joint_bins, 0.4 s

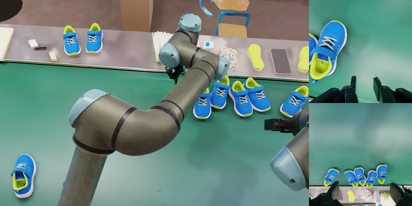R joints 45 -127 112 -94 -70 -41, 370 -268 432, 46 2 -89, -1 100 2, 88. L joints 65 -48 63 -103 -88 -44, 742 20 139, -1 5 -100, -32 94 6, 33. Camera -109 51 1213, 56 5 -83, 9 -100 0

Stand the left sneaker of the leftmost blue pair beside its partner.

128 128 128 128 128 128 255 116 147 104 132 131 166 96
